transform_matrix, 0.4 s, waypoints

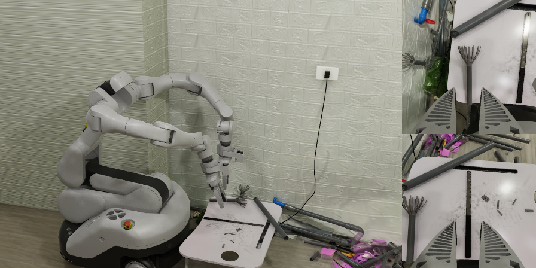R 514 93 108, 33 3 -94, 9 -100 0, 54. L 474 271 117, 0 5 -100, 12 -99 -5, 55. Camera 1166 -2169 1462, -30 87 -38, 95 32 0
right matrix: 0.940 0.086 0.330 0.514 0.081 -0.996 0.029 0.093 0.331 -0.001 -0.944 0.108; gripper: 0.054
left matrix: 0.992 0.124 -0.001 0.474 0.123 -0.991 0.047 0.271 0.004 -0.047 -0.999 0.117; gripper: 0.055

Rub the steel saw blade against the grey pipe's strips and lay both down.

done
